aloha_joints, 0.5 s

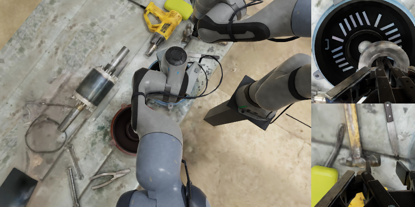R joints -12 -14 1 -153 0 139 -24, 399 -403 151, 0 0 -100, -23 97 0, 47. L joints -11 24 -43 -115 22 132 -78, 371 -138 122, 0 -1 -100, -21 98 -1, 9. Camera 279 108 1130, 9 -13 -99, -82 -57 0
[-0.195, 0.415, -0.743, -2.016, 0.389, 2.307, -1.365, 0.10, -0.205, -0.251, 0.023, -2.664, 0.008, 2.422, -0.417, 0.53]

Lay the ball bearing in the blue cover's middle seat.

[-0.284, 0.540, -0.678, -1.916, 0.462, 2.304, -1.436, 0.55, -0.205, -0.251, 0.023, -2.664, 0.008, 2.422, -0.417, 0.52]
